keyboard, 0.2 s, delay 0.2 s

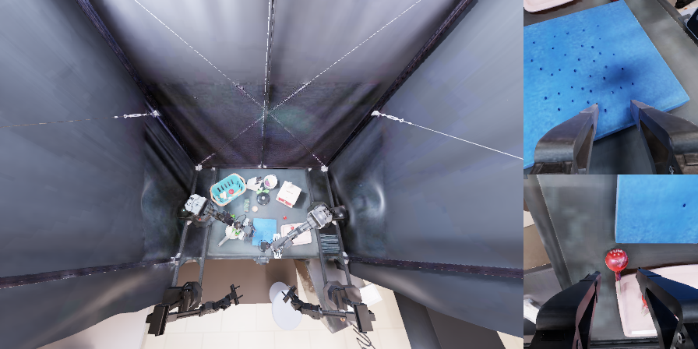R 163 1197 17, 21 98 2, -1 -2 100, 34. L -20 1214 103, 77 57 -28, -35 1 -94, 32. Camera 1246, 3 90 44, 100 -3 0

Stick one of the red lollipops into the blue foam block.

R> d1 f5 w1 x1 L> x1
